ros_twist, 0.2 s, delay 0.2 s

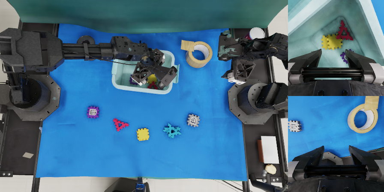R 95 -295 179, 5 20 -98, 98 -18 1, 60. L 104 -23 72, -2 -19 -98, -76 64 -10, 60. Camera -158 20 819, 21 -2 -98, 1 -100 2

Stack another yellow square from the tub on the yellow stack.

right_twist: {linear: {x: -0.001, y: 0.001, z: -0.002}, angular: {x: 0.00, y: 0.00, z: 0.00}}
right_gripper: {position: 0.061}
left_twist: {linear: {x: 0.001, y: -0.001, z: 0.003}, angular: {x: -0.01, y: -0.01, z: -0.02}}
left_gripper: {position: 0.061}
